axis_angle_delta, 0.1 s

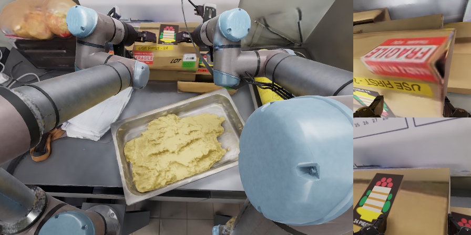R 685 -10 229, 60 37 -71, 23 -93 -28, 88. L 685 168 230, 59 -37 -71, 25 93 -28, 86. Camera 81 2 769, 43 4 -90, 4 -100 -3

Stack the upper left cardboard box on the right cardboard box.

right position: -0.2 -1.5 0.2; rotation: 0.63 -0.28 0.72 0.4
left position: -0.2 -2.1 0.1; rotation: -0.69 -0.12 -0.72 0.4; gripper: 8.5
